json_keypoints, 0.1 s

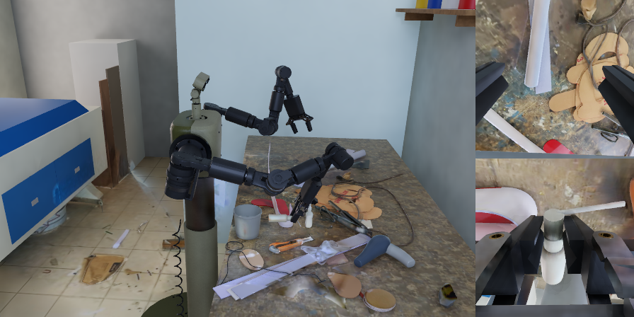R 476 -175 73, -37 14 -92, 3 -99 -17, 17. L 553 409 263, 38 0 -92, 76 -57 31, 78. Base. Camera 342 -1721 887, -6 94 -34, 100 6 0
{"right": {"points": [520.5, -192.6, 182.9, 475.2, -156.8, 76.1, 476.1, -193.7, 69.9]}, "left": {"points": [506.6, 408.7, 374.1, 589.6, 381.0, 278.5, 515.6, 436.9, 248.0]}, "base": [0.0, 0.0, 0.000]}

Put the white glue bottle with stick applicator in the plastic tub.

{"right": {"points": [527.7, -198.7, 192.7, 487.6, -161.0, 85.4, 491.1, -183.5, 78.8]}, "left": {"points": [506.6, 408.8, 374.1, 589.6, 381.3, 278.6, 515.7, 437.1, 248.0]}}
